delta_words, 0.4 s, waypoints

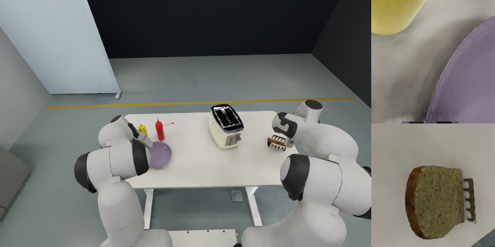R 571 788 616, 9 99 15, 50 -17 85, 78. L -290 931 628, 36 93 -11, 89 -37 -25, 9. Camera 961, -1 74 68, 100 2 0

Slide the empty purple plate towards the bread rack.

R right 0 close 1 L right 173 up 2 near 57 ccw 1 tipleft 1 close 9
